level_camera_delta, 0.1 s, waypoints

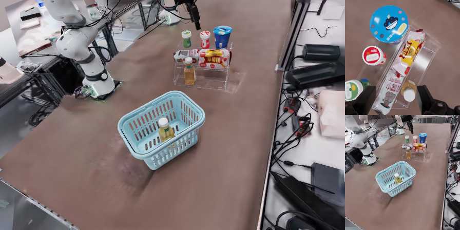R 64 411 949, 22 97 9, 20 5 -98, 62. Camera 743, -10 74 66, 99 13 0

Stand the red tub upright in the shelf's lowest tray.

R520520545499492497500
